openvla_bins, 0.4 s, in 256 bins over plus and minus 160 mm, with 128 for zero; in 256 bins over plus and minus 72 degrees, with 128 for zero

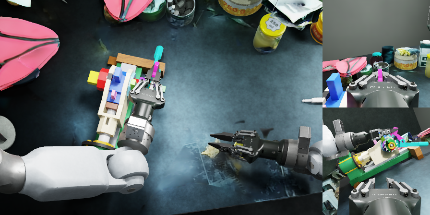R 139 86 1234, -97 -16 17, 24 -67 70, 28. L -13 -106 1200, 22 -83 51, 97 25 -2, 10. Camera 1278, 0 -31 -95

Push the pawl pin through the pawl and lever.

128 128 128 128 128 128 70 127 131 131 128 128 128 0
